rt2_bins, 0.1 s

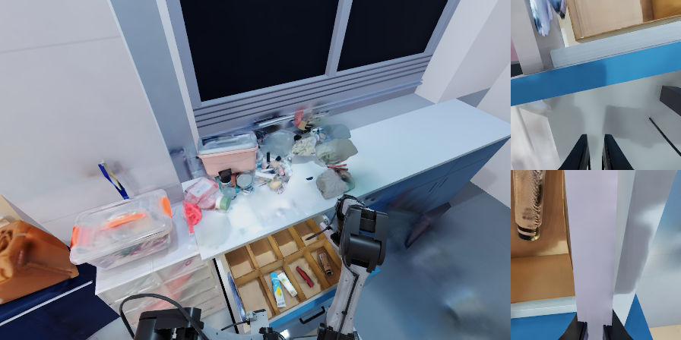R 313 -408 -11, -23 -20 -95, 36 -93 11, 9. L 22 -36 2, 23 4 -97, 13 -99 -1, 11. Camera -83 -31 886, 70 -3 -71, -7 -100 -2

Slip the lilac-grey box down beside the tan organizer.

0 128 128 121 128 128 128 255 129 129 128 130 127 129 228
